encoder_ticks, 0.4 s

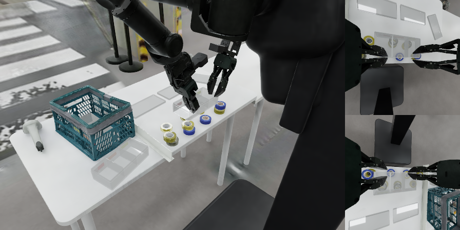R joints 70 -124 -39 -125 -49 26 11, 287 -144 137, 0 41 -91, 100 1 1, 26. L joints 69 160 37 -116 82 19 9, 284 -7 114, 0 -41 -91, -100 -1 0, 2. Camera -291 667 709, 59 -56 -58, -69 -72 0
2850,641,1600,624,1489,2338,2171,26,2837,3872,2474,729,2976,2262,2150,2

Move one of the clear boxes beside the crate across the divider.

2889,617,1599,664,1494,2318,2162,0,2837,3872,2474,729,2976,2262,2149,0
